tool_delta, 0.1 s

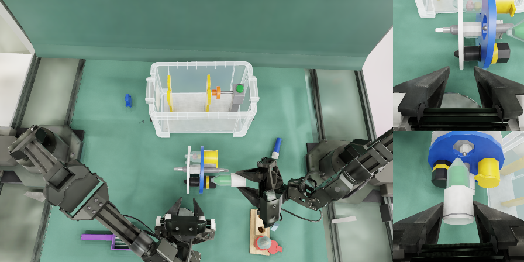R 132 821 207, -79 50 34, -6 -63 78, 36. L -15 831 147, 3 41 91, 100 1 -4, 30. Camera 924, 1 92 40, 100 -1 0

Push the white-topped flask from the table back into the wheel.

R506500506484502496464 L500500500500500500499
